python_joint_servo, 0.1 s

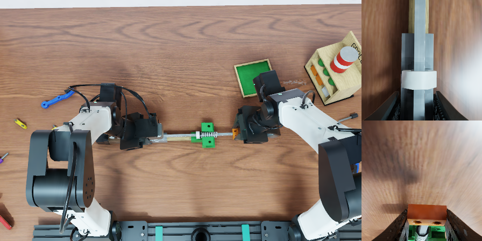R joints 16 101 56 -39 -26 99, 283 -103 46, -2 44 -90, -99 -11 -3, 31. L joints -2 105 50 -35 31 87, 279 163 16, 1 -50 -87, -100 -2 0, 24. Camera 22 31 905, 33 3 -94, 0 -100 -4
right.servo_j([0.273, 1.768, 0.985, -0.683, -0.462, 1.727])
right.gripper.move(0.031)
left.servo_j([-0.033, 1.828, 0.870, -0.603, 0.534, 1.527])
left.gripper.move(0.024)

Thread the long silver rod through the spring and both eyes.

right.servo_j([0.301, 1.802, 1.014, -0.672, -0.453, 1.763])
right.gripper.move(0.000)
left.gripper.move(0.000)
